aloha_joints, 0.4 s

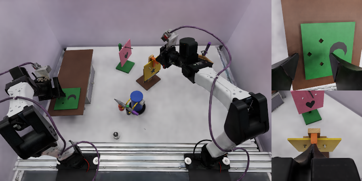R joints 20 92 72 0 -22 -8, 440 -84 238, 69 65 -32, 68 -73 0, 0. L joints 35 84 65 -45 27 23, 295 433 128, 58 -15 -80, 4 -97 22, 64. Camera -133 7 827, 54 2 -84, 1 -100 -3
[0.613, 1.466, 1.131, -0.790, 0.478, 0.394, 0.74, 0.341, 1.606, 1.262, 0.000, -0.384, -0.137, 0.00]

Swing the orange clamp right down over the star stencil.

[0.613, 1.466, 1.131, -0.790, 0.478, 0.394, 0.73, 0.335, 1.581, 1.312, -0.109, -0.383, -0.147, 0.00]
